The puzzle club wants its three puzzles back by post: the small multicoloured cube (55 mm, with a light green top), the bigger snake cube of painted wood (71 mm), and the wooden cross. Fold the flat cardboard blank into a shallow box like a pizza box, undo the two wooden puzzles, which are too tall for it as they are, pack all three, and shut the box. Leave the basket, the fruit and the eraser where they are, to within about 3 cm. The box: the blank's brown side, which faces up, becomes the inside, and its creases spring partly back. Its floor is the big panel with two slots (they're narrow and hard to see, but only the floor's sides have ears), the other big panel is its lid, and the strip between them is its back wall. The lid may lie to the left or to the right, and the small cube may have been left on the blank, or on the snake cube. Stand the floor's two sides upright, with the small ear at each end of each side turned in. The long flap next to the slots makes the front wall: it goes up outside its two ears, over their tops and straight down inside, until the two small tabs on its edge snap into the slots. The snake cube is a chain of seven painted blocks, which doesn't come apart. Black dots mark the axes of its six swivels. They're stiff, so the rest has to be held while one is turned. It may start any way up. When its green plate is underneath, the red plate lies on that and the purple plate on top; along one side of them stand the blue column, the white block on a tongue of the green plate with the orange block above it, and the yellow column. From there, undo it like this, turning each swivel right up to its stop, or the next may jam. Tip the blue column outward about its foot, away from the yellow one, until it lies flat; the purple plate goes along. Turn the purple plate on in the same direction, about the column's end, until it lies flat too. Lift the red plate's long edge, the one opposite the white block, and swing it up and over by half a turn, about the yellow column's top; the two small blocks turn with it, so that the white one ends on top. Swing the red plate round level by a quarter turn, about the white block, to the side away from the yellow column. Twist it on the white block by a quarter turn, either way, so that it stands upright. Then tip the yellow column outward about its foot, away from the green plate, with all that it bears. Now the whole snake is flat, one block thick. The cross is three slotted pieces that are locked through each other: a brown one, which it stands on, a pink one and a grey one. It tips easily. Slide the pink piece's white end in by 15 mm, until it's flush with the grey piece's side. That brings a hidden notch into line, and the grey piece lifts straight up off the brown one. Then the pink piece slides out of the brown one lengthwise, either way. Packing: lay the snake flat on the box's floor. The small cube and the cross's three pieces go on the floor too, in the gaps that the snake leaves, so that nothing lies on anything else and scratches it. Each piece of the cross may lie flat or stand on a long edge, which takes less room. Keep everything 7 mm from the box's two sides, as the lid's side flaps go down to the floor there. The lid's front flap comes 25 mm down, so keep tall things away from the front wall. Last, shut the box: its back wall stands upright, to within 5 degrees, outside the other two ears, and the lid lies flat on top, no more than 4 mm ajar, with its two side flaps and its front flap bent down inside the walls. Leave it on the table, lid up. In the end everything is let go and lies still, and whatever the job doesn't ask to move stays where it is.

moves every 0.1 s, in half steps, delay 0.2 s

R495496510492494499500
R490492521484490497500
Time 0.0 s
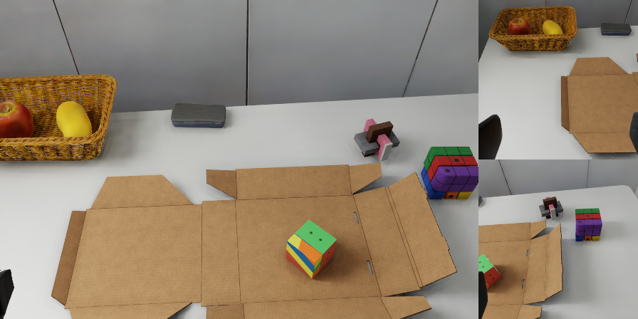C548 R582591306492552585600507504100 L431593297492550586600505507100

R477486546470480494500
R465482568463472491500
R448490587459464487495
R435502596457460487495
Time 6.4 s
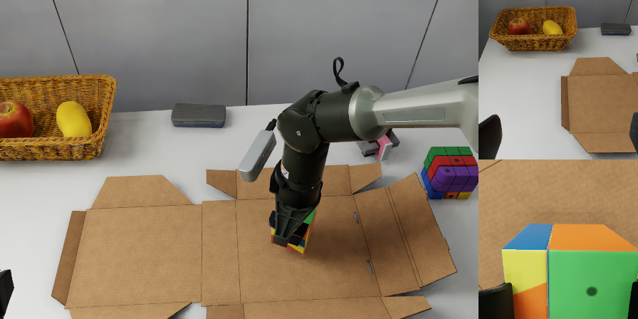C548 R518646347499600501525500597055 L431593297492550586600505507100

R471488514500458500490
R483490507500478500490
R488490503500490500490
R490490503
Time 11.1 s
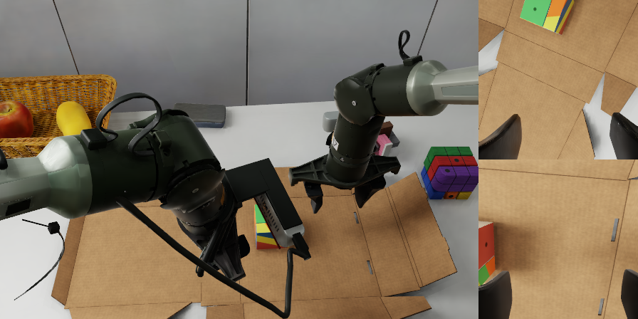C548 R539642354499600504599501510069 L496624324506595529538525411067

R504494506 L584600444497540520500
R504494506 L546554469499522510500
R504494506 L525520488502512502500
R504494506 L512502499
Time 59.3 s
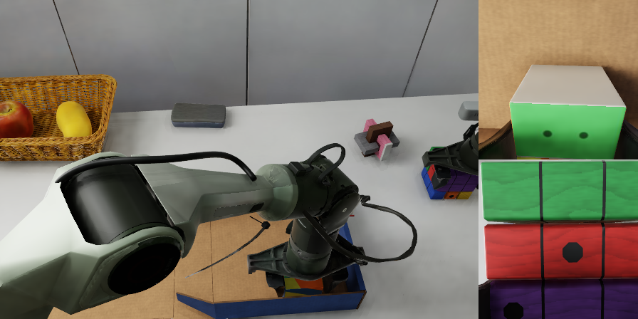C548 R596652373500597523600500500071 L523655323496600496600504507064

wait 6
L500488500
L500478500
L500450500502500500500
L502426502502498498500
R500488500 L497406514506500494500
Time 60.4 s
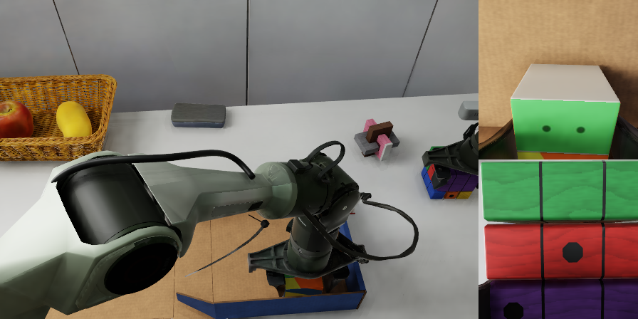C548 R596652373500597523600500500071 L523653323497600496600503507064

R500474500 L492398524513502491500
R497446492 L469420566527506488504
R495418486 L453444605539510487500
R469398484506488498490 L435462632549516487507
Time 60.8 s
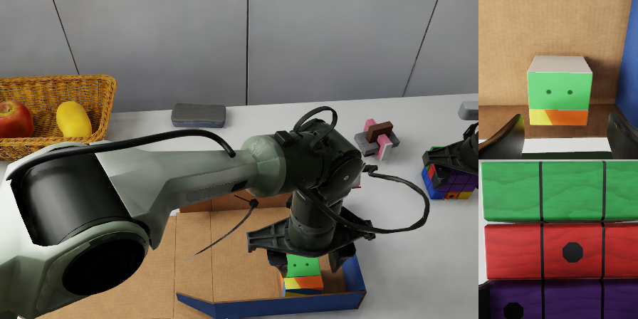C548 R596651372500598521600500501071 L523639326502600500600498508064

R447394484510474497490 L428466641555518488505
R406406493514448495490 L424456635561524490507
R380422496517428493490 L423444629563528492505
R364430493519416491490 L418432615569534495508
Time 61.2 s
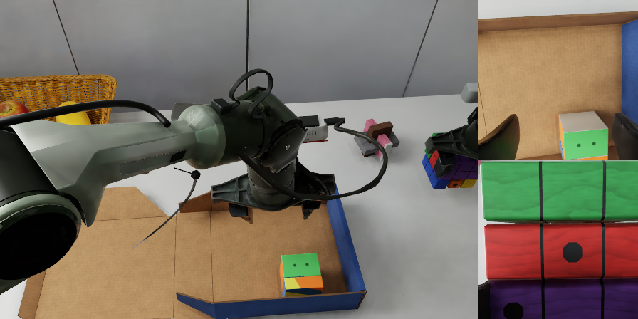C548 R589636370497597524599500511071 L510631348512595528599489497074

R358432488521412491490 L413422604572540499506
R359430478523412492490 L410410580578548503509
R360428470523414494490 L410398560584554508507
R363426458524414494490 L425396519585560512510
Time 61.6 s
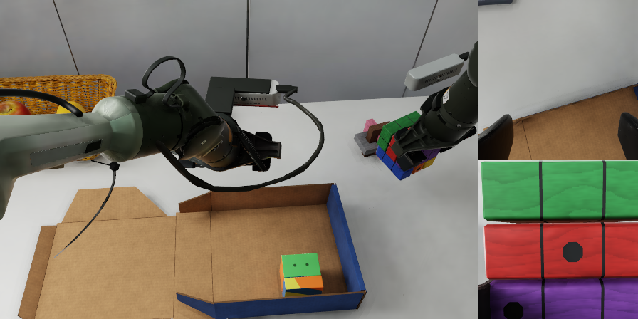C548 R566628369489595529582492557071 L494620365523578558596491474085

R365426451524414496490 L439398486587566516507
R370424443526416496490 L472414438583572518508
R372424435528416498490 L501428404579578518505
R377420425530416498490 L533448374567580513500
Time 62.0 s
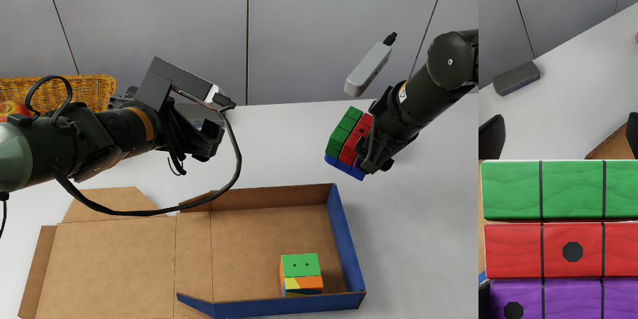C548 R546620363479593531550483585071 L482606366539552576584513447096

R381418420532416500490 L554464359556580506500
R390418410532416502490 L562472354542574497500
R396418407534418504490 L564474354533570492500
R417428420530434506490 L553478379523556490500
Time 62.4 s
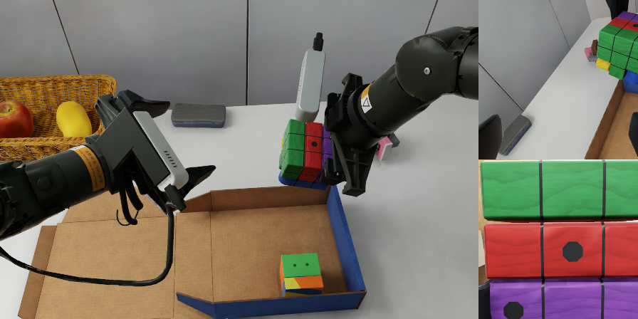C548 R523610348465589529499469595071 L487597343572527564550543425099

R438438436524448506490 L539482404515544489500
R466452464516472507490 L520490445509526493500
R485462483510488507490 L510494475504512496500
R494468496508496507490 L505498490
